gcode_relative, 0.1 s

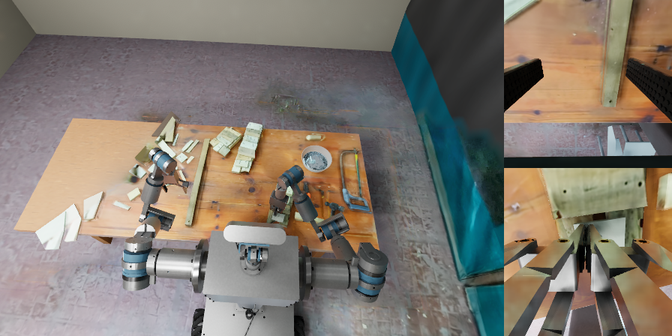R 361 -109 47, 0 0 -100, -36 -93 0, 1. L 412 412 136, 1 0 -100, 1 -100 0, 93. Camera -159 -1 1385, 51 2 -86, 6 -100 1

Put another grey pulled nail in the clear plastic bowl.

T1 G91 G1 X-0.2 Y0.2 Z4.3 A0.0 B0.1 C0.2 S0.0
